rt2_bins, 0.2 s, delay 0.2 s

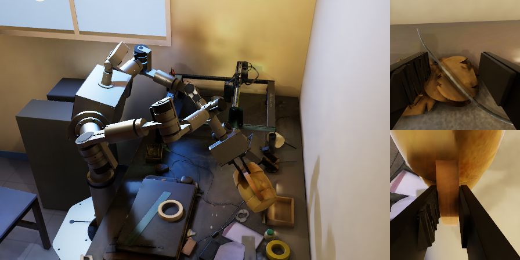R 583 -255 218, 56 -25 -79, 82 32 48, 19. L 734 42 34, 80 -12 -59, -14 -99 0, 60. Camera 510 -1498 1265, -9 82 -56, 99 10 0

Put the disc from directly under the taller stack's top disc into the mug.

0 128 128 128 128 128 128 255 128 128 128 128 128 128 74
